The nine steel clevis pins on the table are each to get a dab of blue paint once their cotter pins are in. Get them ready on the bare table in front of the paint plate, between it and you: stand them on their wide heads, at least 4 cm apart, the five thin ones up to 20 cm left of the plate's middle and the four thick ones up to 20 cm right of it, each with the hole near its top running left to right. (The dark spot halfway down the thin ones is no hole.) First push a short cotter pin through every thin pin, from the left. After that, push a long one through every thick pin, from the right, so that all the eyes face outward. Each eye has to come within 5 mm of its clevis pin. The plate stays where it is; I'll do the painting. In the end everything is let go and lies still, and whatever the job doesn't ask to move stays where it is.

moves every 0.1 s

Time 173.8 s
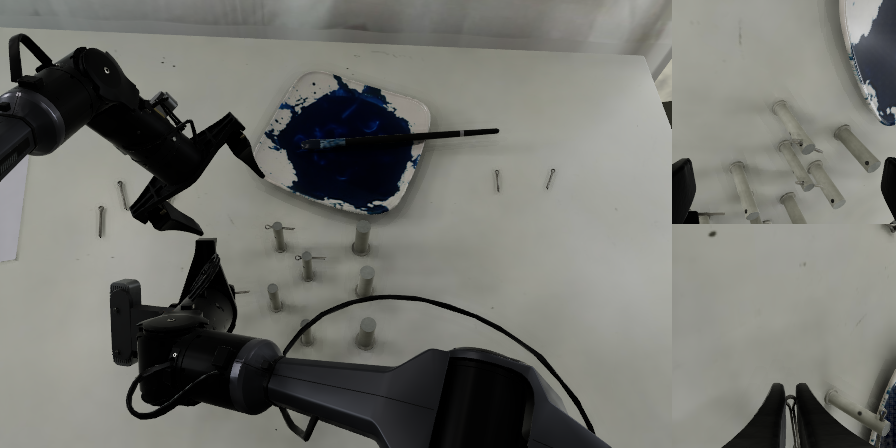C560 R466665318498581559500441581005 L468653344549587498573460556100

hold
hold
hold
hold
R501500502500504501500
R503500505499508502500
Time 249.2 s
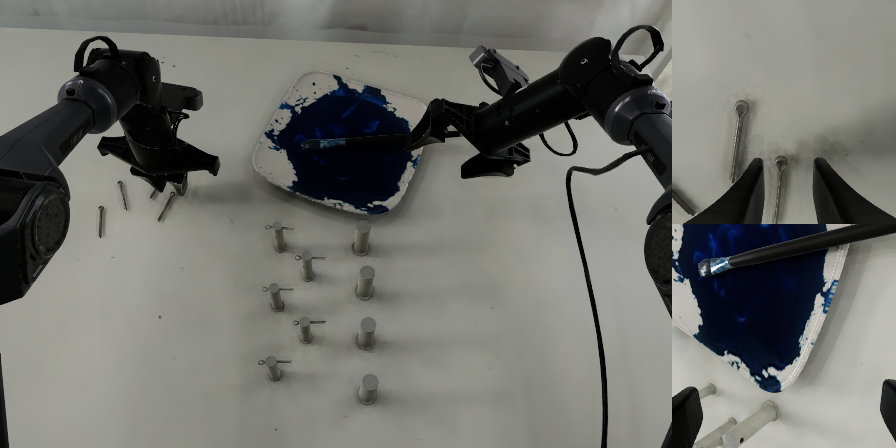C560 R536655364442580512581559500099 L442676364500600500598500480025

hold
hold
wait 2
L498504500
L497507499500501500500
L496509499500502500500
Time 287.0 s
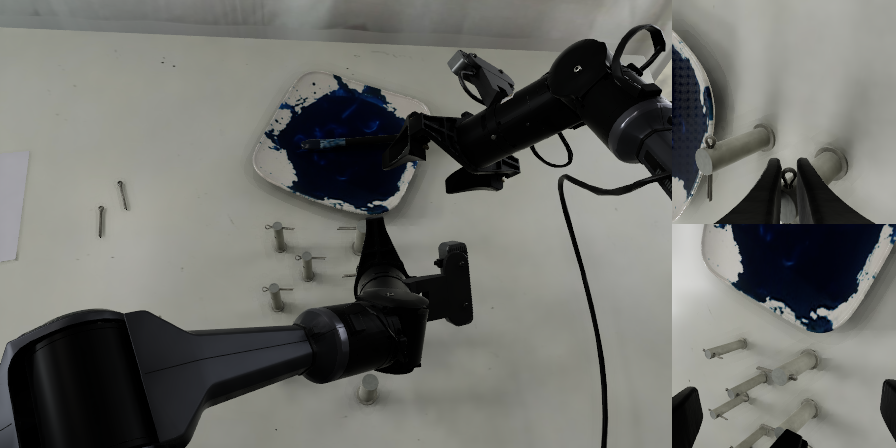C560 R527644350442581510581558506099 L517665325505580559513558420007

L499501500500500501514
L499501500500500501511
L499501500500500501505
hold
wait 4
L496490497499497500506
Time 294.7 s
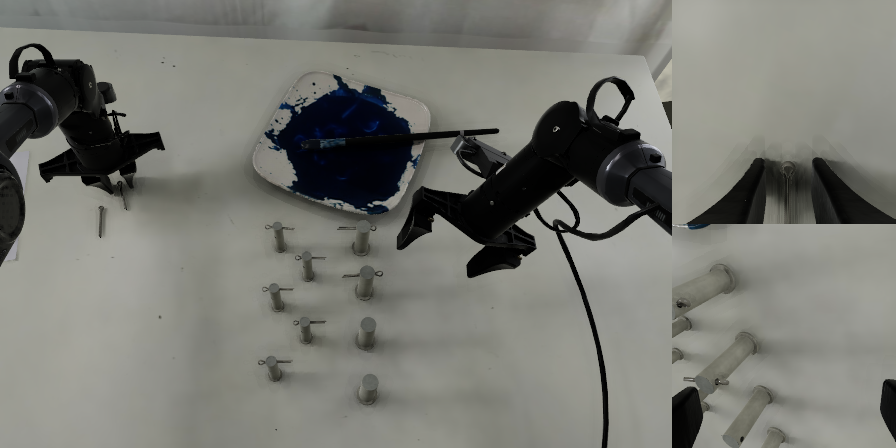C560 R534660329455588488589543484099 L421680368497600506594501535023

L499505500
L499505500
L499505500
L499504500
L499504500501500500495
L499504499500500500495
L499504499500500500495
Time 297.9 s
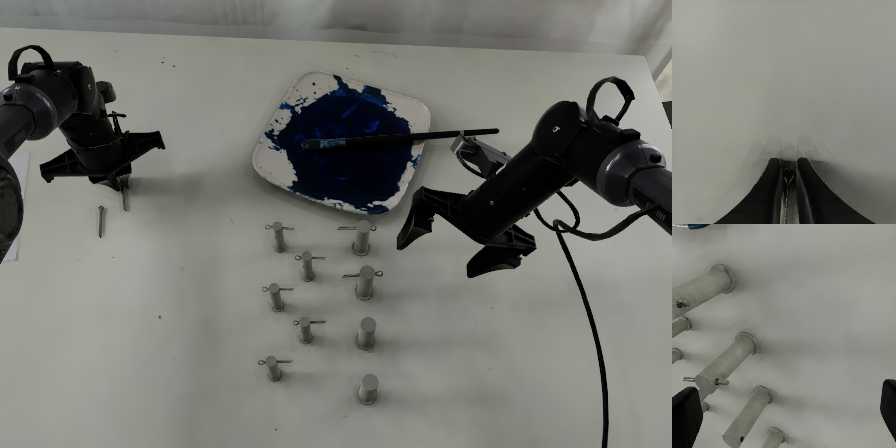C560 R534660329455588488589543484099 L421679367497600507593500536007

L520444477504508504500
L533432477507513504500
L542439482509516504500
L544451484508517504500
L542460484507517504500
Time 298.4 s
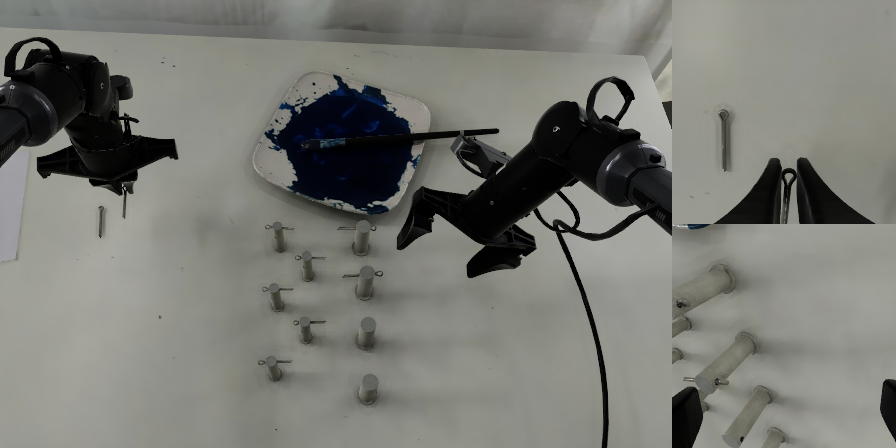C560 R534660329455588488589543484099 L431663355492599510598506520007

L529469491506512503500
L530470491506513503500
L534470489507516503500
L536470487507516503500
L541470486507518503500
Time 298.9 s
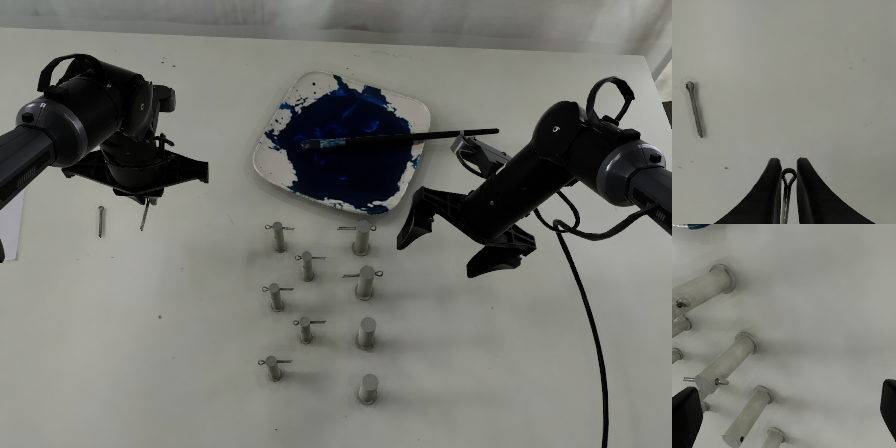C560 R534660329455588488589543484099 L442658348488598513599512501007

L543471485507519503500
L538473487507517503500
L539474486507518503500
L540474485507519503500
L536475487507517501500
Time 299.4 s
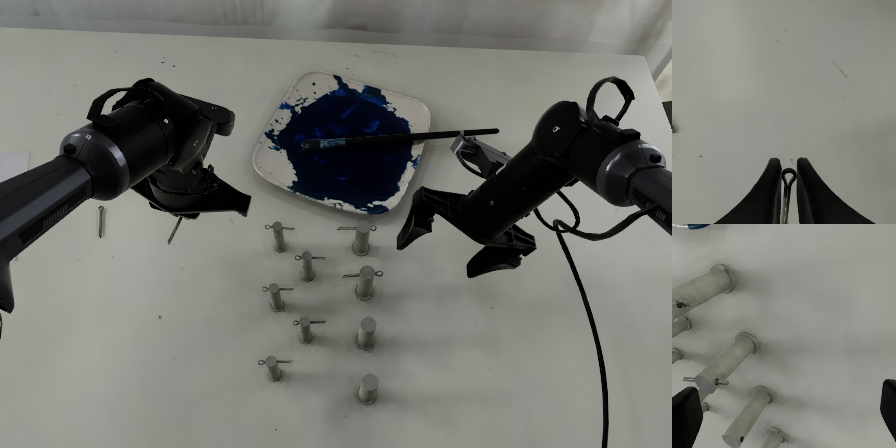C560 R534660329455588488589543484099 L455654341485597519596520478007

L538476486507518501500
L541476485507519501500
L536478487507516501500
L539478486507517501500
L541478484507519501500
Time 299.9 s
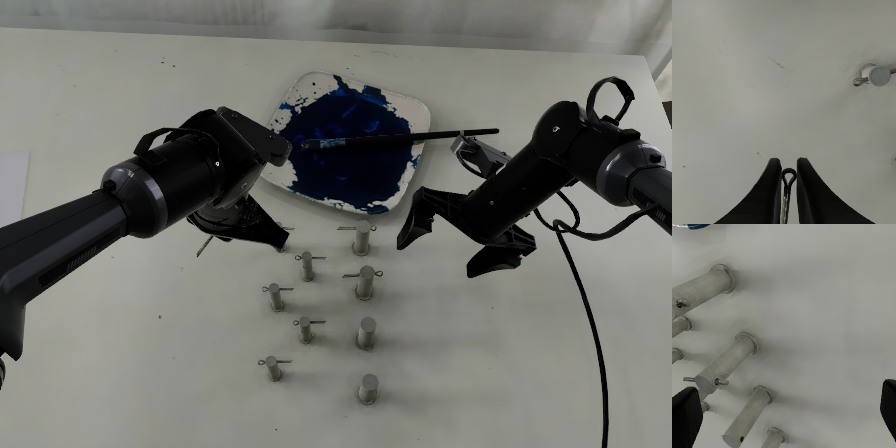C560 R534660329455588488589543484099 L468651335484595526587526458007

L536479486507517500500
L538479485507517500500
L541479484507518500500
L538480486507517500500
L541480485507517500500
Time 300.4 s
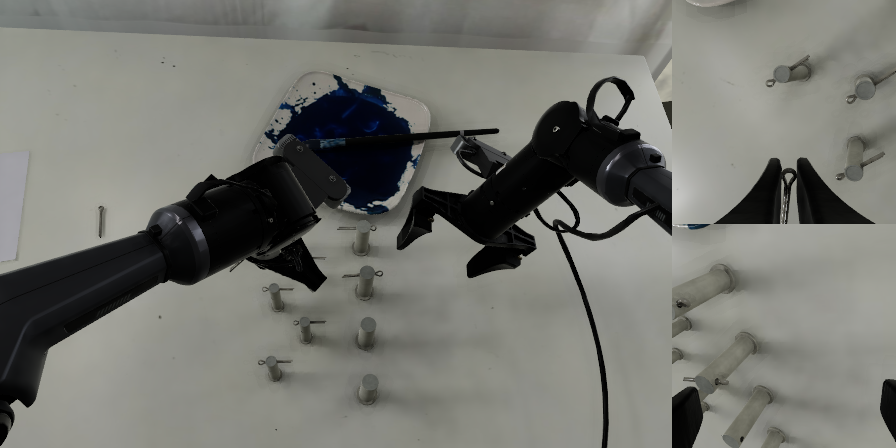C560 R534660329455588488589543484099 L481650328485593534573533440007

L544480484507518500500
L541481485507517499500
L543483484506517499500
L545485484507517499500
L545485484507517499500
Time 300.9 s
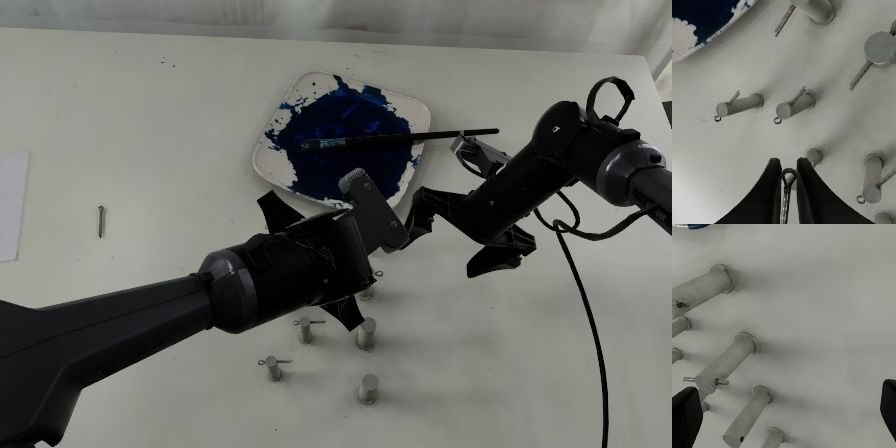C560 R534660329455588488589543484099 L495650321489590542556540428007

L546486483507517499500
L547486483507517499500
L548486482507516499500
L548488482507516499500
L548490482507516499500
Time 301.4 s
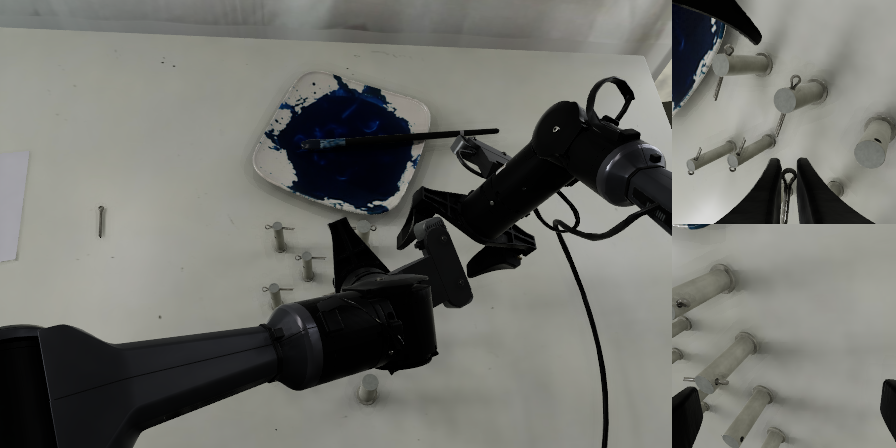C560 R534660329455588488589543484099 L510652314494587550537548420007

L549491481507516499500
L538489486505512498500
L537492487505510498500
L539497487505510498500
L543501486506511499500
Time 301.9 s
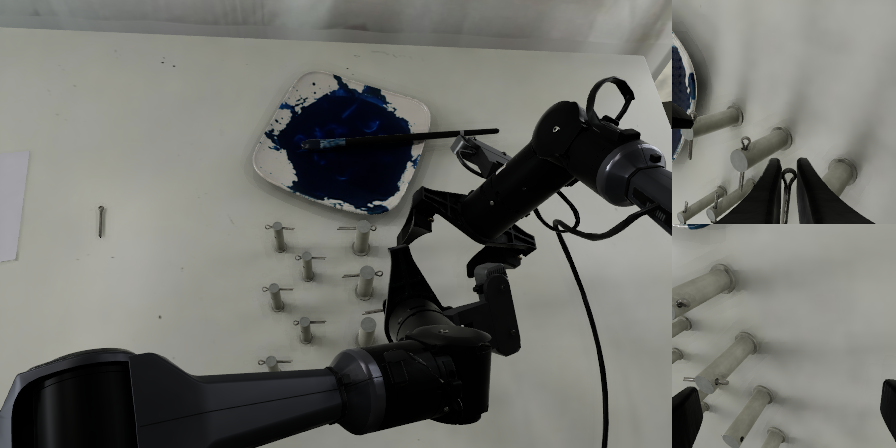C560 R534660329455588488589543484099 L524657310498583555521554419007

L536497486504509498500
L530501491503507498500
L525504495503505499500
L523506497502504499500
L521503497502504499500
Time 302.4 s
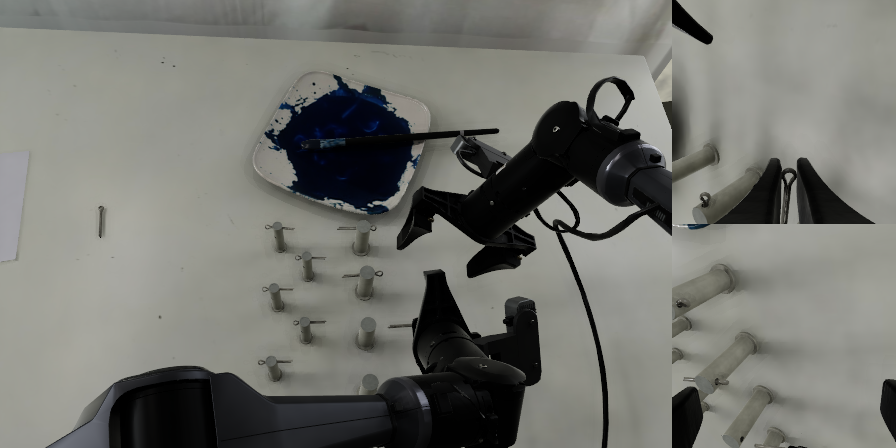C560 R534660329455588488589543484099 L531665308497582558513557419007

L521499495502504498500
L519493495502503497500
L512487497501502496500
L507483498501502495500
L504481499501502495500
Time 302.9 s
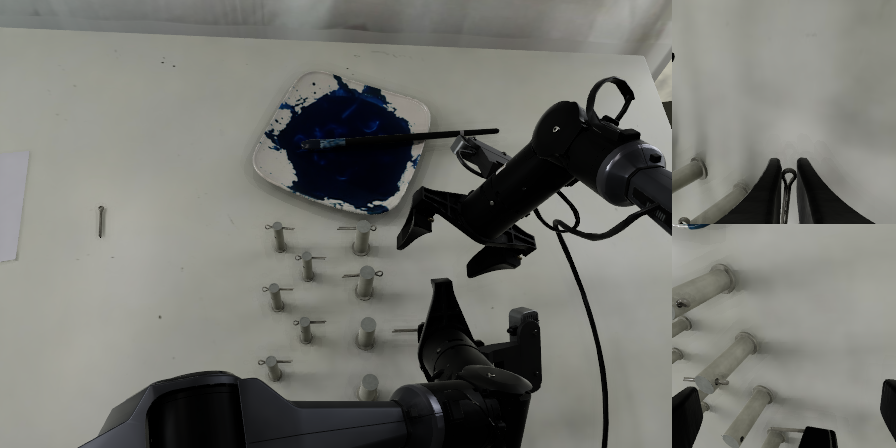C560 R534660329455588488589543484099 L532671308495581558508559419007

L506480498501502494500
L508478498501502493500
L507477499501501492500
L505477500501501492500
L508478499501501492500
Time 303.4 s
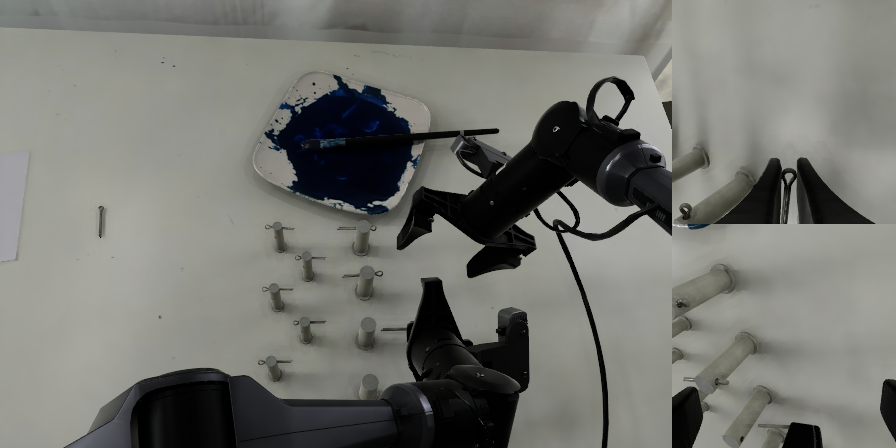C560 R534660329455588487589543484099 L529671309494581559507559420007

L511479498501501492500
L513479498500501492500
L513479497500501492500
L513479497500501492500
L513479497500502492500
L511483497500501493500
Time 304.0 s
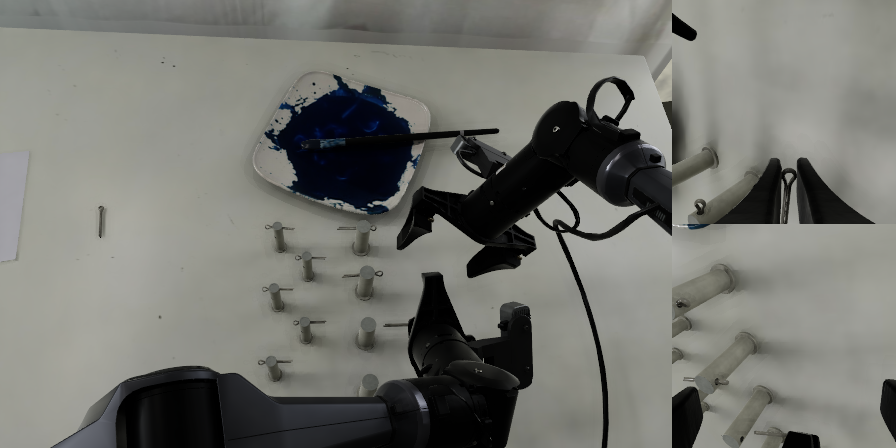C560 R534660329455588487589543484099 L530667309498581559509559420007

L508489497500501496500
L505495497
L502499498
hold
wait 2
L499497500501497495500
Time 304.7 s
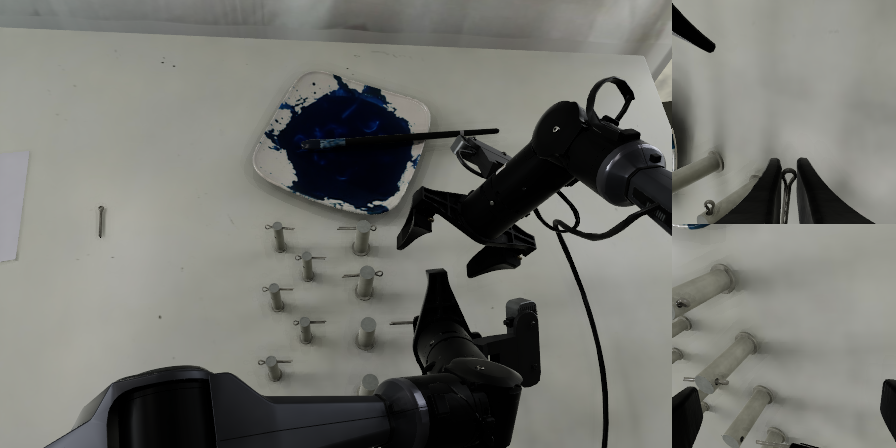C560 R534660329455588487589543484099 L532665309500581559511559420007

L499495502501494490500
L499496502501495491500
L499498503501497495500
L496500502
L493501501
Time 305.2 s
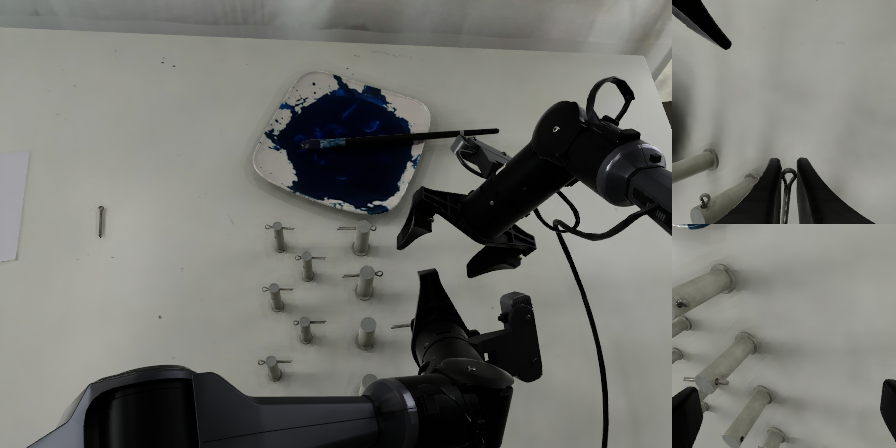C560 R534660329455588487589543484099 L532664308504581559520557420007

L491501501
L491501502
L493501503
L496501503
L497501503
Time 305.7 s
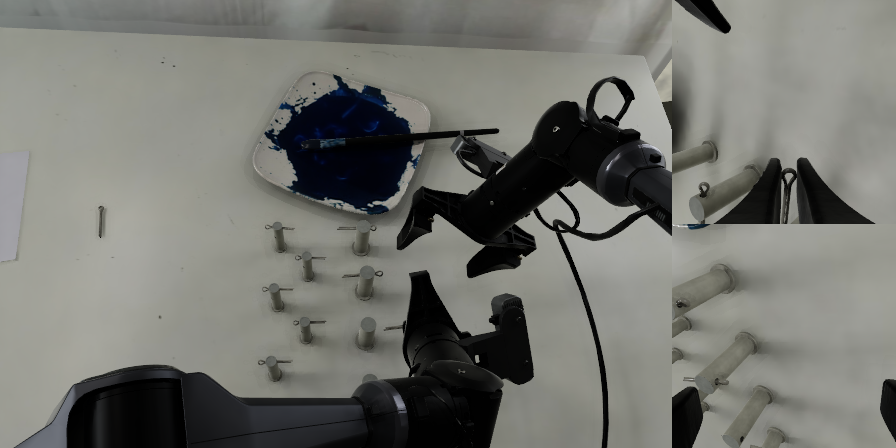C560 R534660329455588487589543484099 L530664308504581559520557420007

L498501503
L498501503
L498500503
L498501503
L498501502
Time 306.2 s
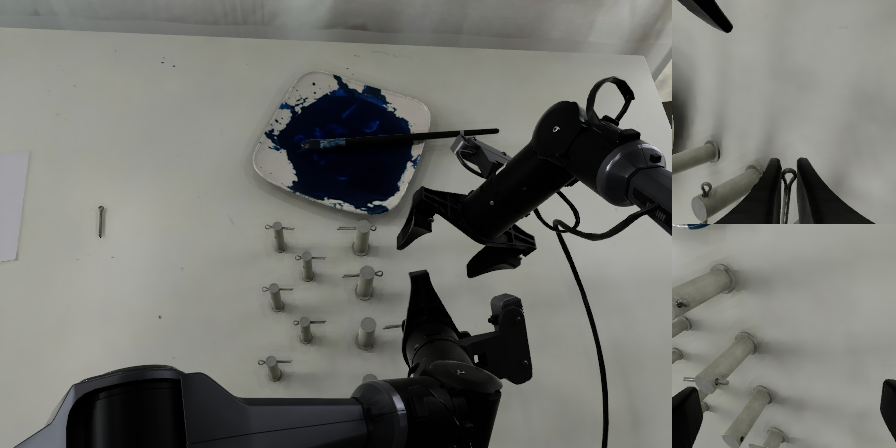C560 R534660329455588487589543484099 L529664308504580560520558421007

L499500502
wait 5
L502500502
L505500503
L506500503
L502502502
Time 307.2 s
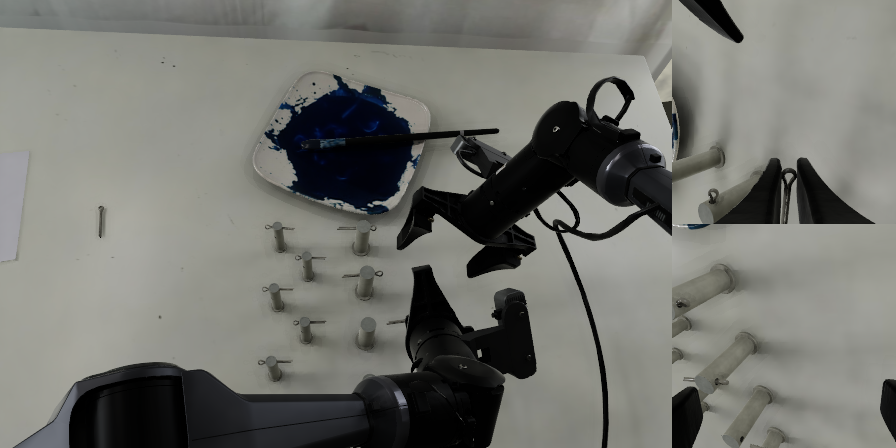C560 R534660329455588487589543484099 L531663309505580560521558421007

L498504499
L496504499
L495504499
L495503499
L498501499
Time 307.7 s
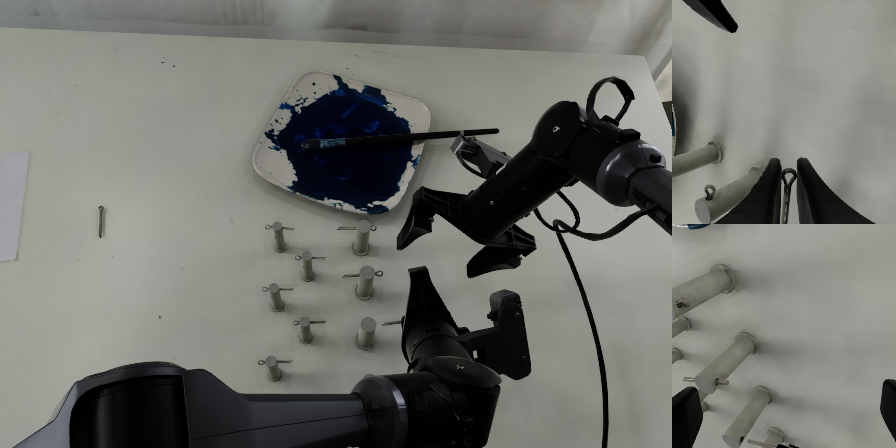C560 R534660329455588487589543484099 L529664309504580560520558421007

hold
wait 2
L498500499
L497500499
L496500499
L496500499
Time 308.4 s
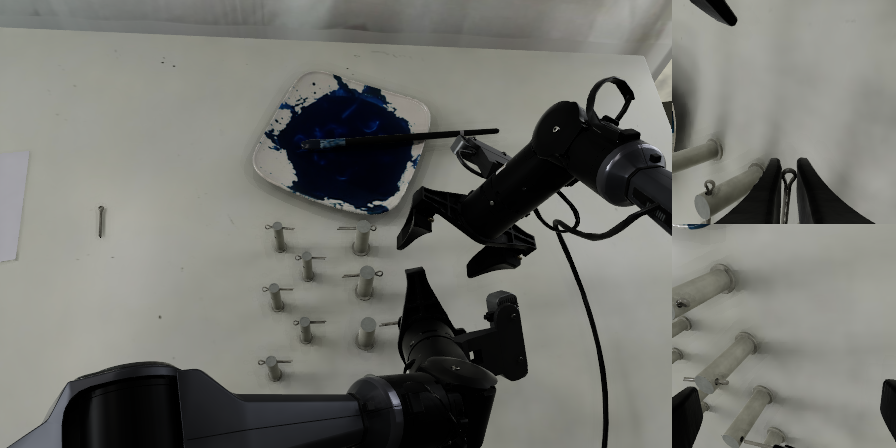C560 R534660329455588487589543484099 L528664309504580560520558421007

L495500500
L495500500
L495500500
L495500499
L496501500
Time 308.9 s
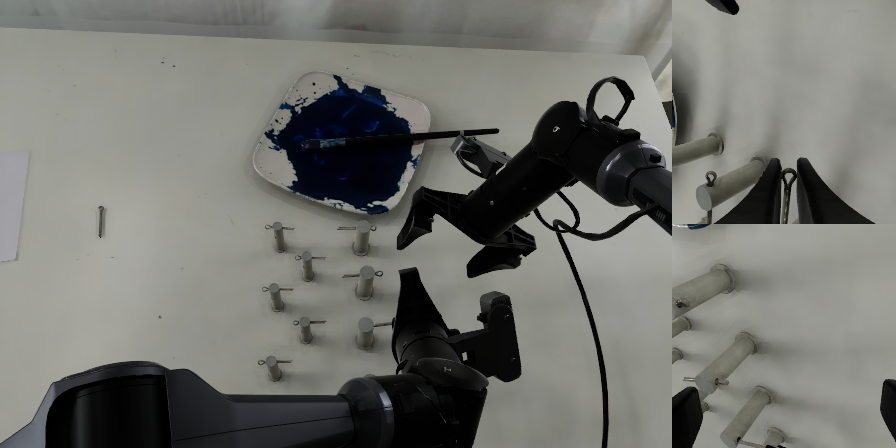C560 R534660329455588487589543484099 L527664309505580560520558421007

L498501500
hold
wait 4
L498501501
L498501501
L499501501
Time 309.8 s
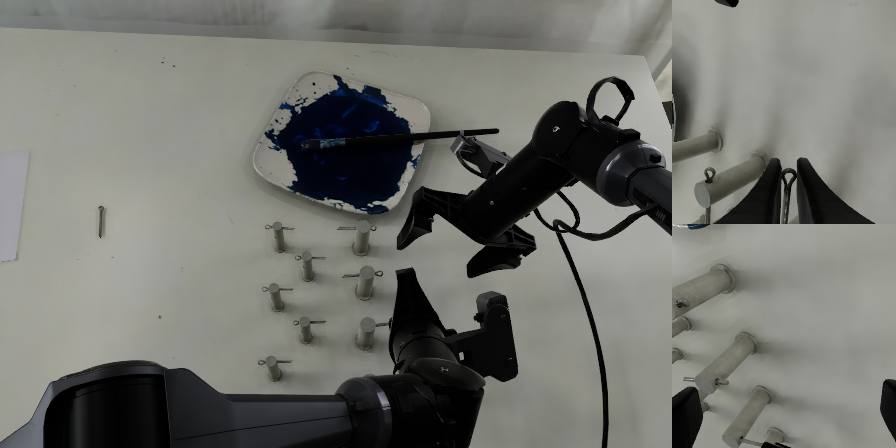C560 R534660329455588487589543484099 L526664309504580560520558421007

hold
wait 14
L499501500
L497501500
L493501499
L489502499
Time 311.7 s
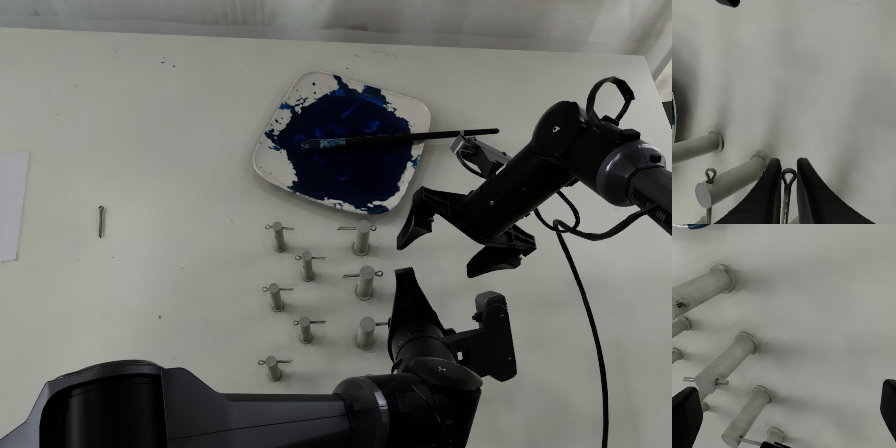C560 R534660329455588487589543484099 L525664309505580560520558421007

L487502498
L487501498
L487501498
L487502498
L490502498
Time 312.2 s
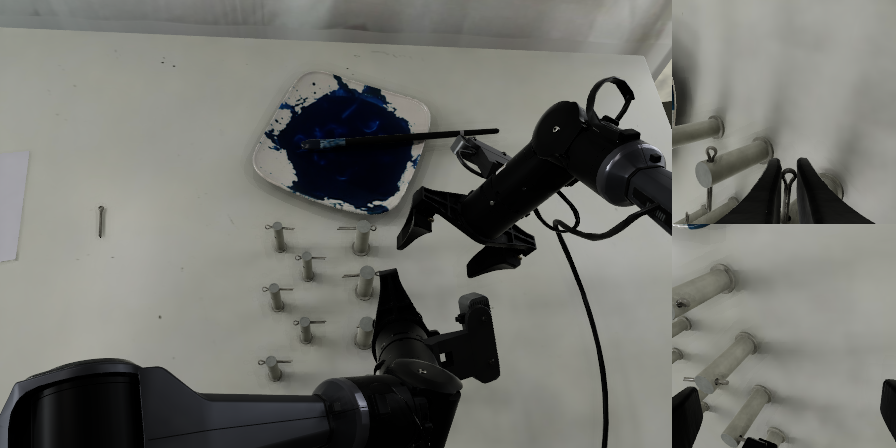C560 R534660329455588487589543484099 L521664309505580560520558421007

L491502498
L490501498
L491501498
L490502498
L490502497
